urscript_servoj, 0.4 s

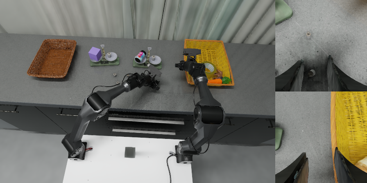R joints -3 95 -76 4 31 0, 466 -307 122, 69 -2 -72, -3 -100 0, 34. L joints -46 127 -102 -4 25 0, 412 -138 21, 50 -51 -70, -72 -69 -1, 34. Camera -174 -18 882, 51 -1 -86, 2 -100 2
servoj([-0.0487, 1.6639, -1.3295, 0.0714, 0.5369, 0.0082]) # right
rq_move(167) # right
servoj([-0.7975, 2.2170, -1.7827, -0.0721, 0.4332, 0.0006]) # left
rq_move(166) # left

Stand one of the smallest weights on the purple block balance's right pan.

rq_move(164) # right
servoj([-0.7973, 2.2317, -1.7846, -0.0709, 0.4423, 0.0050]) # left
rq_move(198) # left
